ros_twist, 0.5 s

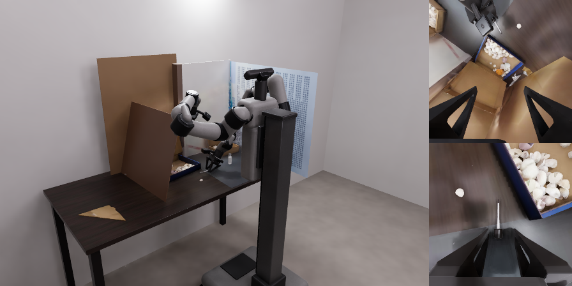R 343 34 16, 15 56 -82, 97 -26 -1, 46. L 356 168 312, 29 2 -96, -64 75 -18, 89. Camera -1056 1175 845, 72 -61 -34, -65 -76 0

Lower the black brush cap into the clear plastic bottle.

right_twist: {linear: {x: -0.004, y: 0.000, z: -0.002}, angular: {x: -0.01, y: 0.00, z: 0.00}}
right_gripper: {position: 0.020}
left_twist: {linear: {x: 0.000, y: 0.000, z: 0.000}, angular: {x: 0.00, y: 0.00, z: 0.00}}
left_gripper: {position: 0.089}
